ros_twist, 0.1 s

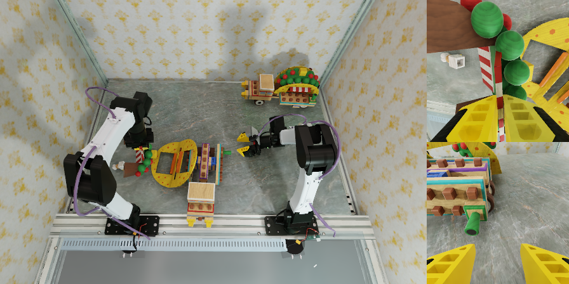R 330 -121 52, 4 95 -32, 100 -5 -2, 47. L 265 271 154, -2 11 -99, 17 -98 -11, 5. Camera -165 3 954, 49 -1 -87, 0 -100 1

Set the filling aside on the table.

right_twist: {linear: {x: -0.001, y: -0.024, z: 0.025}, angular: {x: 0.00, y: 0.00, z: 0.00}}
right_gripper: {position: 0.046}
left_twist: {linear: {x: 0.112, y: 0.008, z: 0.016}, angular: {x: -0.16, y: -0.04, z: -0.02}}
left_gripper: {position: 0.000}
